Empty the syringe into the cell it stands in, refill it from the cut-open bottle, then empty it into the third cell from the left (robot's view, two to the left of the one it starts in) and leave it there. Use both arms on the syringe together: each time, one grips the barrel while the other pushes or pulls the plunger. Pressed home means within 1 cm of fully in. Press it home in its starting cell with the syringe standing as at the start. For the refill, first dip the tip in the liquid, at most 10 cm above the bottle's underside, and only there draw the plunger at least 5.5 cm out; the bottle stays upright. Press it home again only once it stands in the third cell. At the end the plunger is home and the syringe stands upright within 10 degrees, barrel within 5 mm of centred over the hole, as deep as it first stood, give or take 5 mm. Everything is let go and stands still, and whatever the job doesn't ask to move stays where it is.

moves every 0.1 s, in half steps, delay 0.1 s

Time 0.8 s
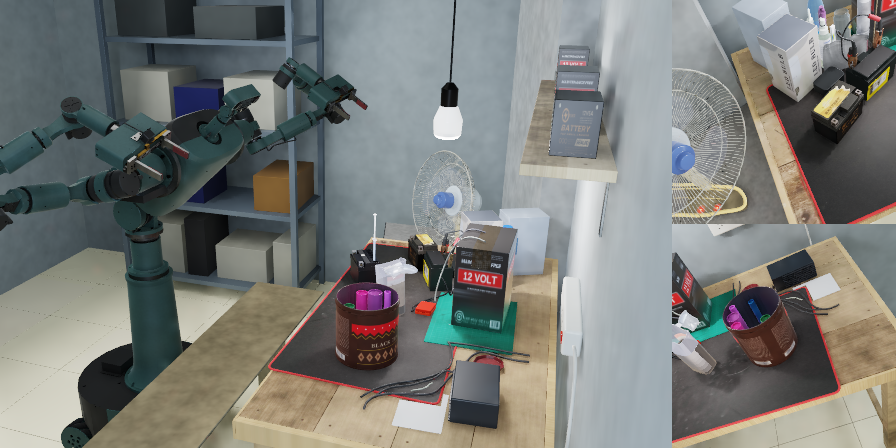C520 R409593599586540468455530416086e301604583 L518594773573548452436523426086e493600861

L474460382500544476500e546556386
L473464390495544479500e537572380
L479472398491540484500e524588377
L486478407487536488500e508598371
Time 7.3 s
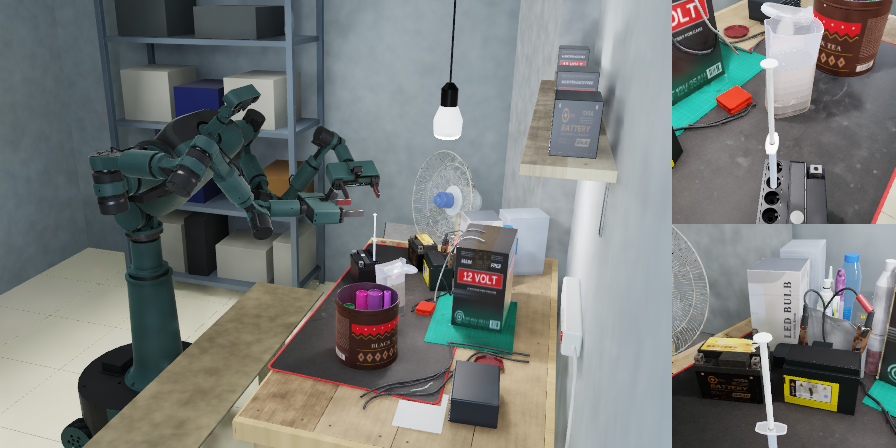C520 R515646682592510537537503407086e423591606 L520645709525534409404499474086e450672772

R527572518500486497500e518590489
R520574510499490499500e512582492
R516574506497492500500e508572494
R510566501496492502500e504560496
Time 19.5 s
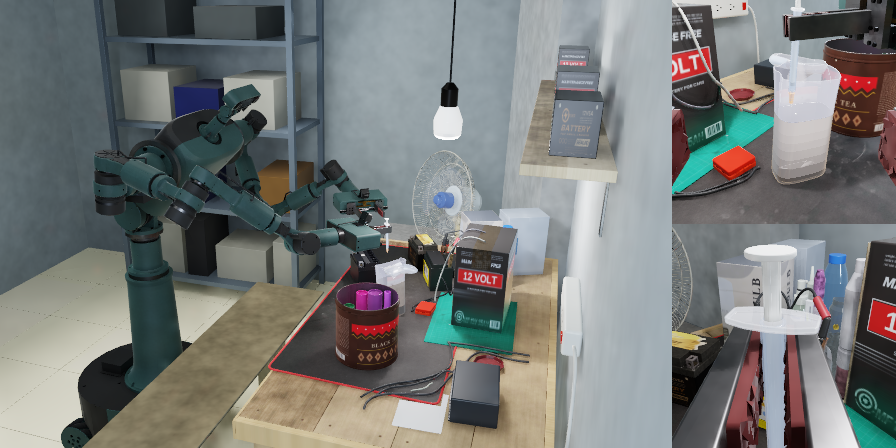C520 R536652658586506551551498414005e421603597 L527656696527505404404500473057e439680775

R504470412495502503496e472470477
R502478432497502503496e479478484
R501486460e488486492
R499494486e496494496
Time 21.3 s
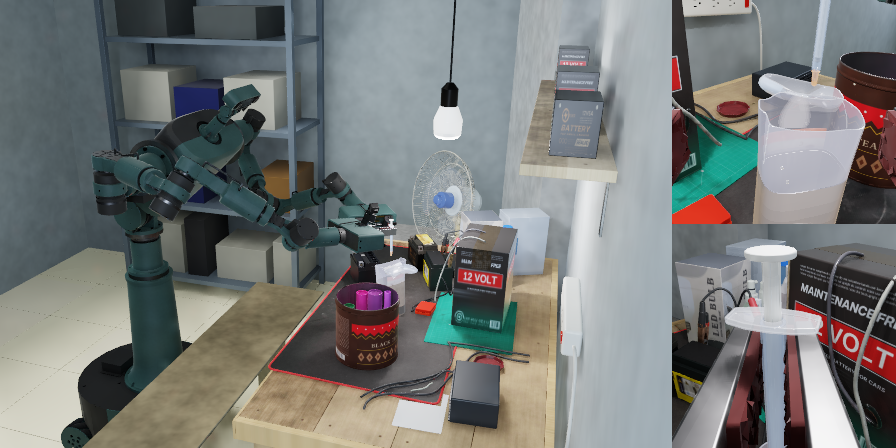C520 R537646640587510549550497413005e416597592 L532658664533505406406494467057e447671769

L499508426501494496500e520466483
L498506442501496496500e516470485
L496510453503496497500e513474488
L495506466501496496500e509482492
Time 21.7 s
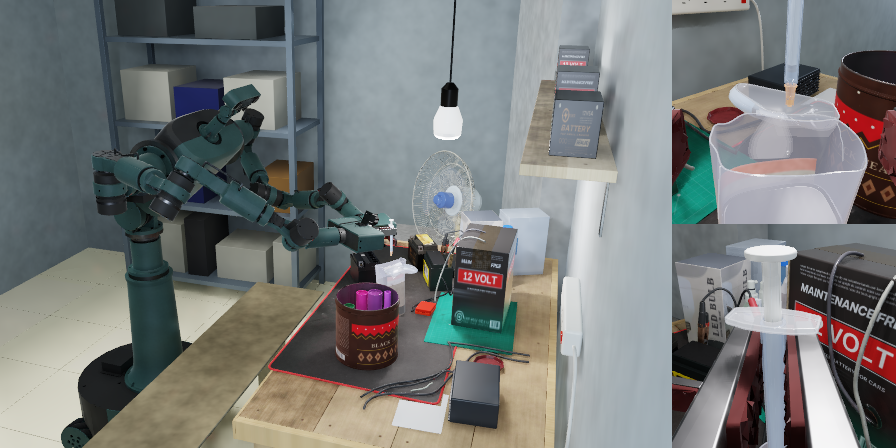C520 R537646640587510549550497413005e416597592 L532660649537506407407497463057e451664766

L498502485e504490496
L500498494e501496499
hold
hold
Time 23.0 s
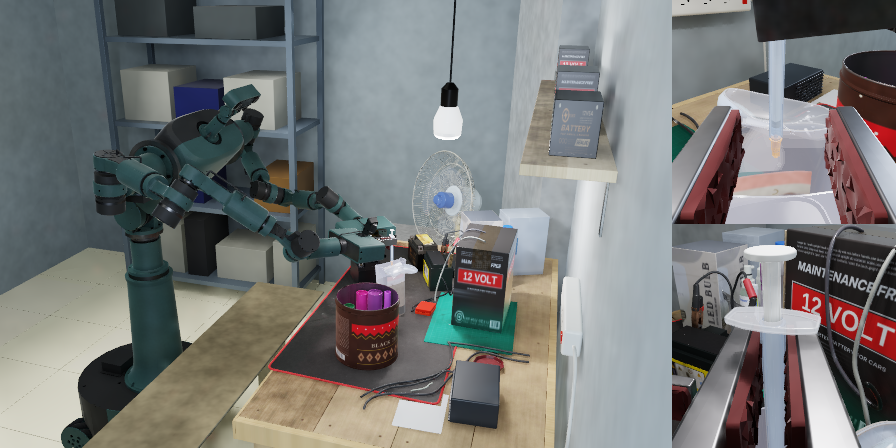C520 R537653639587510549550496413005e417602593 L532661646538506408408499462024e452662765

R501526499496500499495
R500524500 L499500499
R499522501497500497495
R499518501493500496495
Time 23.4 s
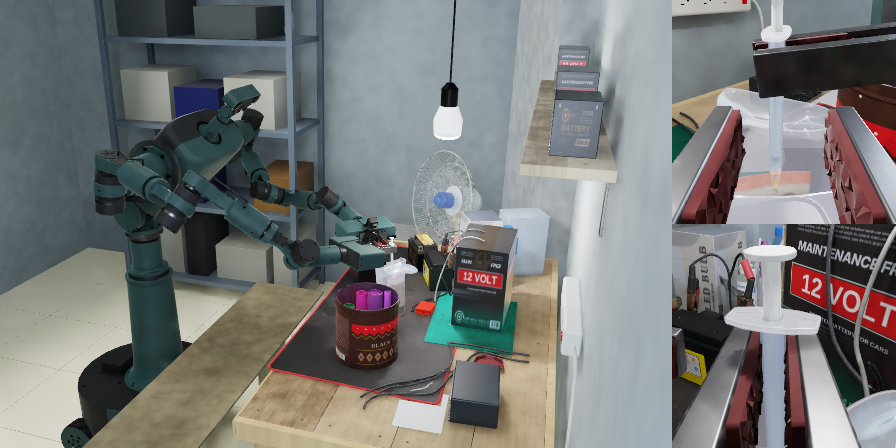C520 R537658639587510549550494413005e418605593 L532661646538506408408499462023e452662765

R499518501493500496495
R500512500
R499510501497500497495
R497512503493500496495
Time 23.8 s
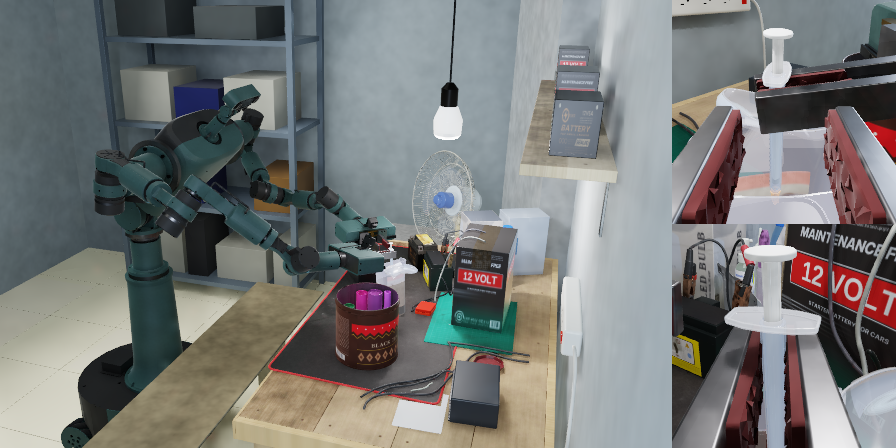C520 R537662639587510548549489414005e419608593 L532661646538506408408499462023e452662765

R499512504491502495495
R499510504493500496495
R496508504494500497495
R497508503491500495495
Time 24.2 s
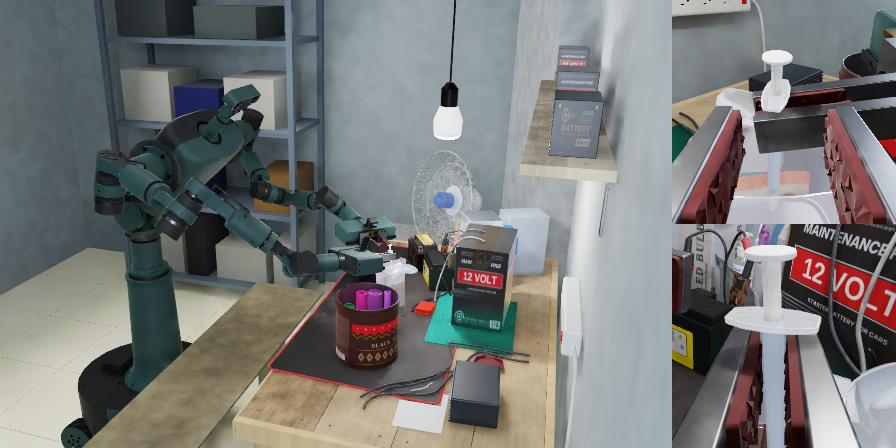C520 R537664640587510548549482414005e419610593 L532661646538506408408499462023e452662765

R497508503493500493495 L501500499e510500507
R496506504494500495495 Le510500507
R497504503494500497495
R499504504494500497495 L501500499
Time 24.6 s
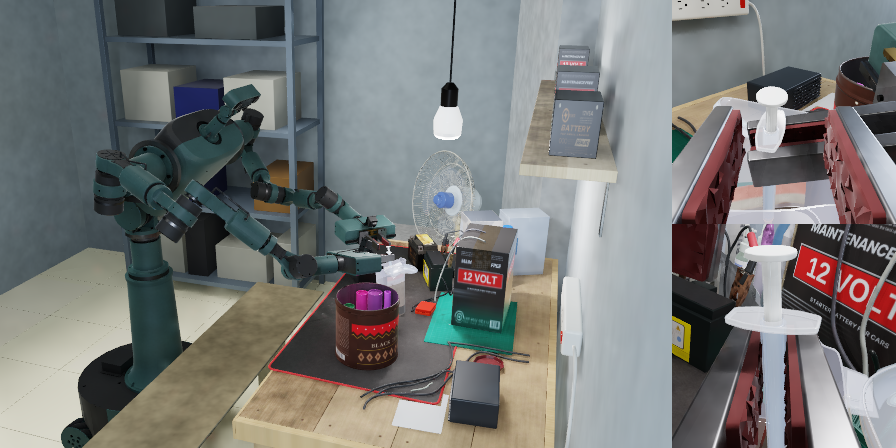C520 R536665641588509547548475416005e419611593 L531659645538505408408499462023e453662765

R499504504494500497495
R497504503494500497495 L501500499
R497502503494500495495 L501500496
R497504503494500495495
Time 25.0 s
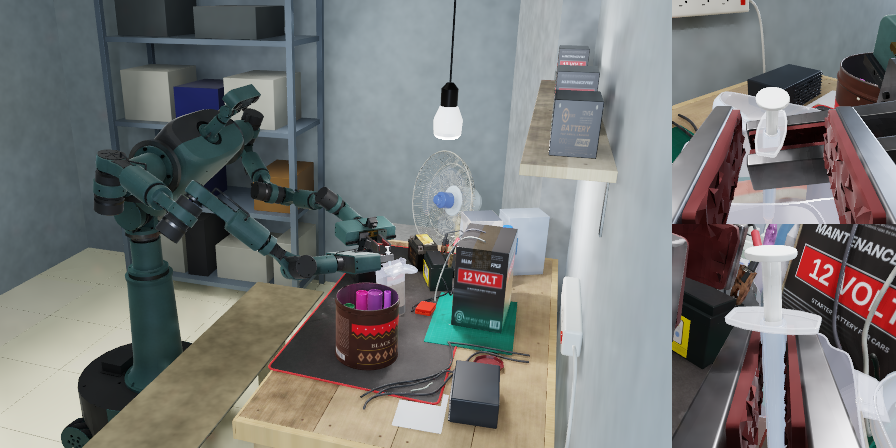C520 R536666642588509547547470417005e419611593 L531660645538506408408499462023e454661765

R499504501
R499502501494500497495 L501500499
R499502504493500496495
R497502506493500496495 L501500499
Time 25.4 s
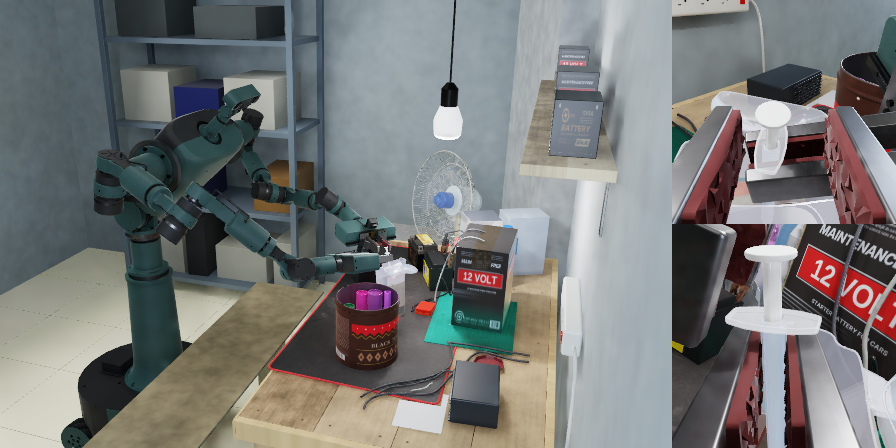C520 R535666642588509547547465419005e419612593 L531660644538506408408499462023e454661765

R496504504493500496495
R497502503493500496495 L501500499
R497502503
hold
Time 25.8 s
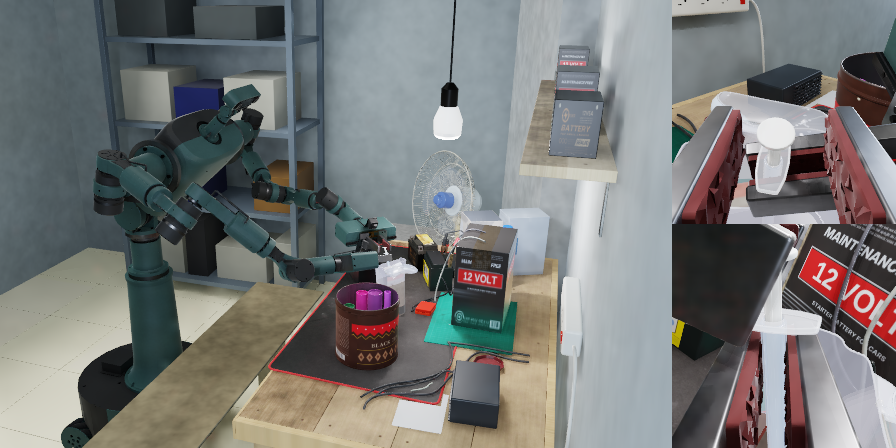C520 R535667643588508546546460421005e419612592 L532660644538506408408499462023e454661765

hold
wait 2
R500504500 L503500500500500500493
R500504500 L503500500500500500493
R501502501
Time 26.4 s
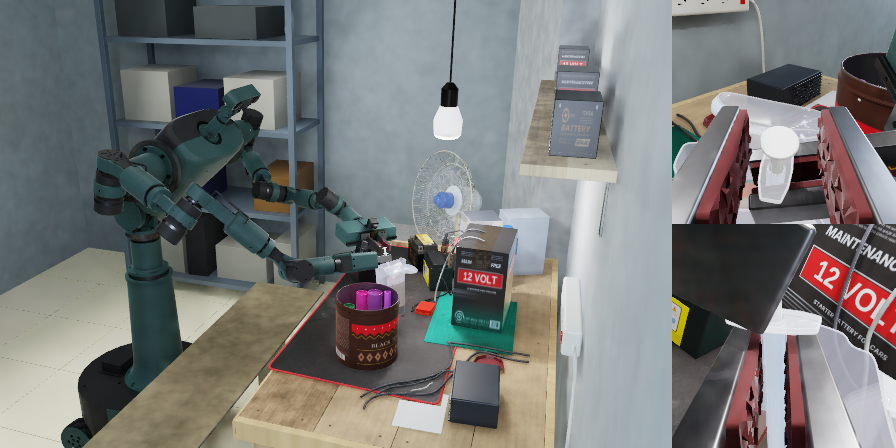C520 R534667644588509546546460421005e419612592 L532660644538506408408498462019e455660765

R500502500 L501500501500500500482
L501500501500500500483
R501504499 L500502500500500500491
R501506499 L500500500500500500491
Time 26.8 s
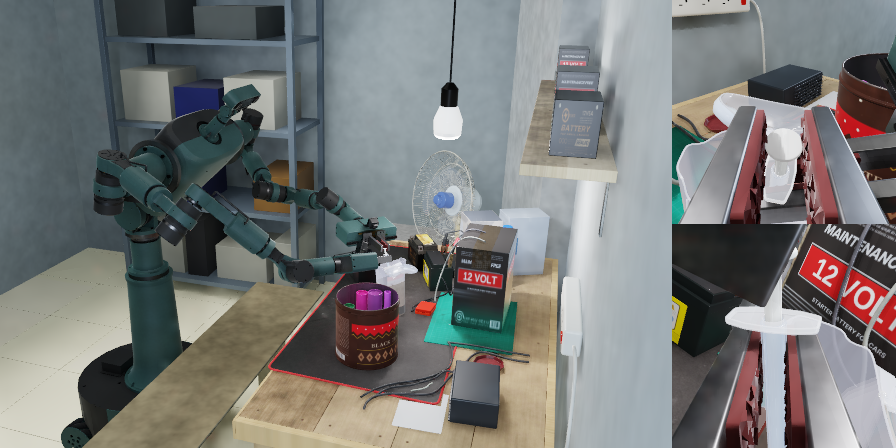C520 R535667643588509546545460420005e419613592 L532660644538506408408499462010e455660765

R501504499 L500500500500500500491
hold
hold
hold
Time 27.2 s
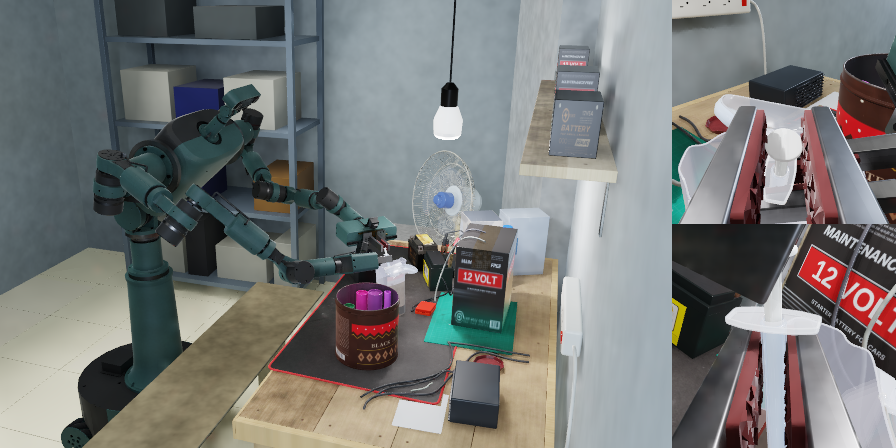C520 R535667643588508546545459421005e419613593 L532660644538505408408499462010e455660765

hold
L499496501
L499492504
L496484507
L495478509
L496486504
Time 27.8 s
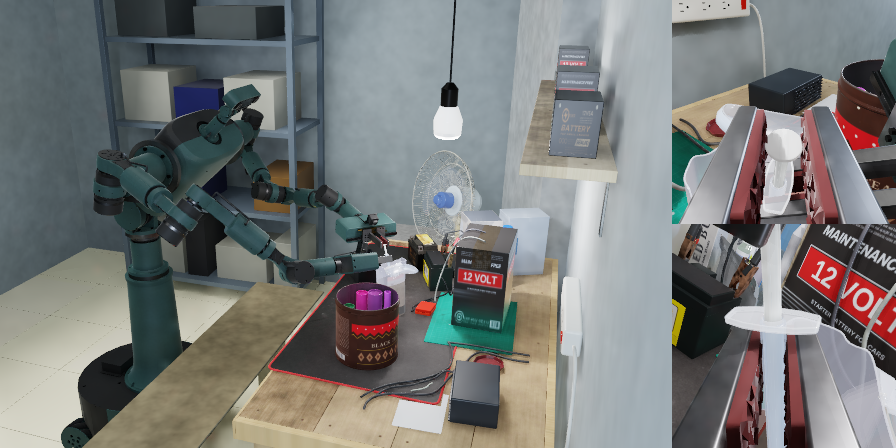C520 R535667643588508546545459420005e419613593 L532657645538506408407499462010e454661765

L496486504
L495478509
L495482506
L495482506
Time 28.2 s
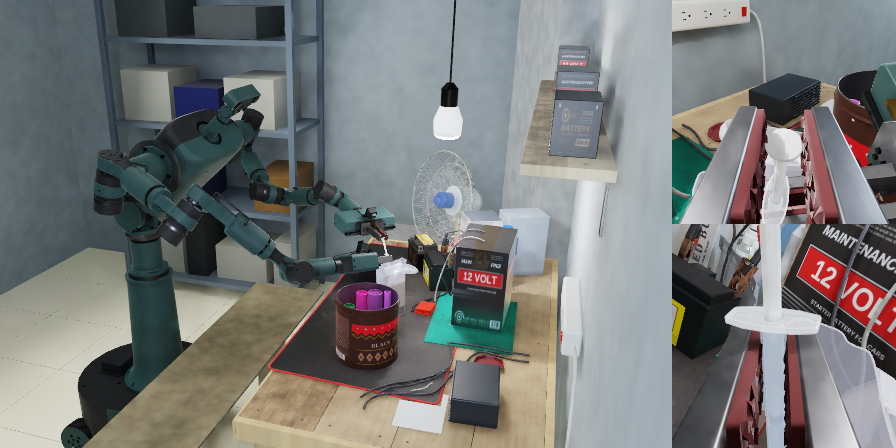C520 R535667643588508546545460420005e419613593 L531653647538506408407499462010e452662765

L495476509
L496482507
L495482506
L495476509
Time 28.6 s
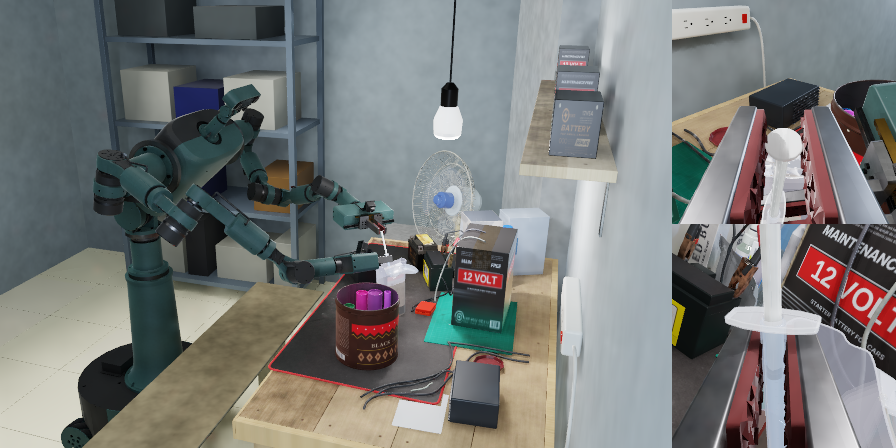C520 R535667643588508546545460420005e419613593 L530649648538506408407499462010e451662764

L496486504
hold
Le507504507
Le507504507
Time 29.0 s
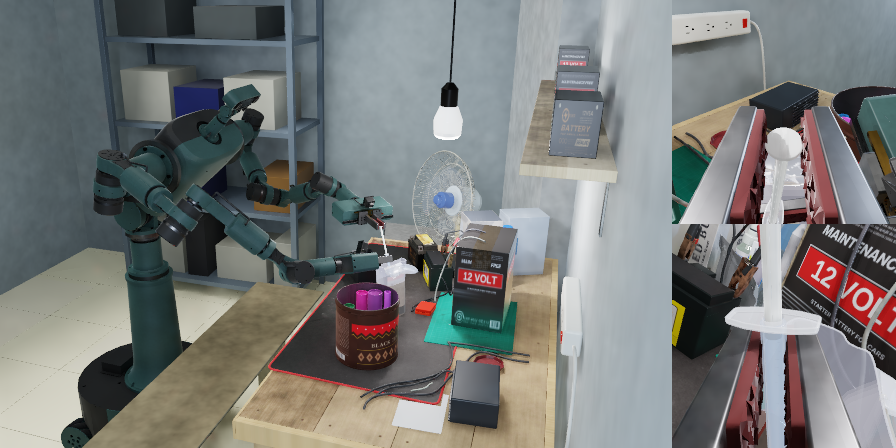C520 R535667643588508546545460420005e419613593 L529647649538506408408499462009e450663764

hold
hold
hold
hold
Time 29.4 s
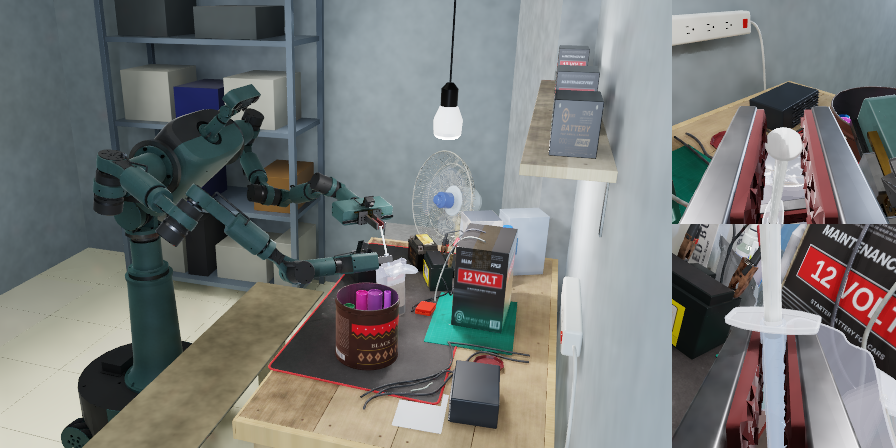C520 R535667643588508546545460420005e419613593 L529647649538506408408499462009e451663765

R499498501 L500500500500500500514
R499494501 L500500500500500500513
R501484499504502501495 L499500510500500500506
R503474497512500505495 L498500520
